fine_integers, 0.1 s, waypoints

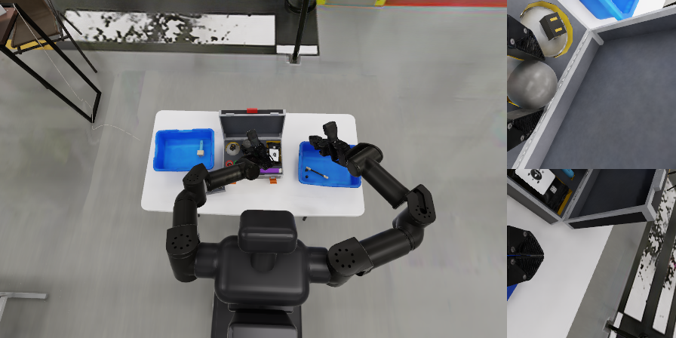R 569 -233 201, 61 37 -71, 52 -86 0, 0. L 575 80 88, 59 35 -73, 52 -85 1, 58. Camera 26 19 1330, 31 2 -95, 5 -100 0
56918,-23343,20055,-26233,-7314,-10894,0,57504,7955,8772,-26501,-7534,-10522,5825

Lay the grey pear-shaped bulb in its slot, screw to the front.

56943,-23377,19971,-26238,-7269,-10924,0,57460,8184,8709,-26468,-7612,-10482,4402
